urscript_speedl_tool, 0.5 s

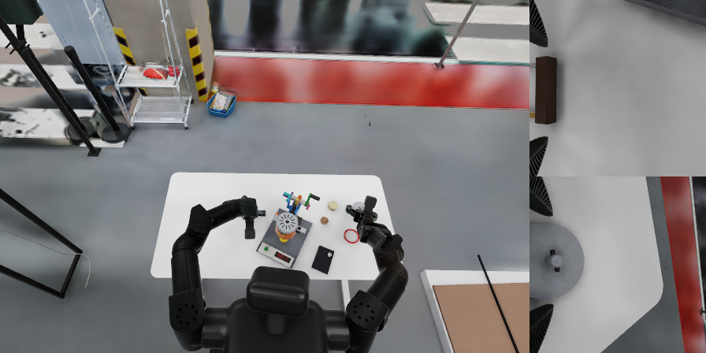R 542 1399 753, 23 65 73, 95 1 -31, 96. L -44 1398 702, 0 93 37, -100 1 -3, 96. Camera 1399, 2 83 56, 100 -2 0

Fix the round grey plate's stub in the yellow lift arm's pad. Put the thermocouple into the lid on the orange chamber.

speedl(in_tool([0.001, 0.000, 0.001, -0.01, 0.00, 0.00]), a=5) # right
rq_move(122) # right
speedl(in_tool([0.001, 0.000, 0.000, -0.01, 0.00, 0.01]), a=5) # left
rq_move(121) # left
